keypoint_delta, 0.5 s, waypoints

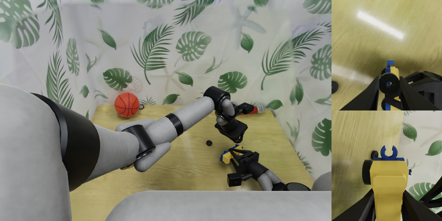R 270 587 335, -47 34 82, -16 -94 30, 30. L 286 534 372, 56 83 -3, 46 -34 -82, 26. Base. Camera 666, 1 72 70, 100 -1 0

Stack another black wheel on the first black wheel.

R500500500496480506503520494 L454533527469522561478498535 B500500500
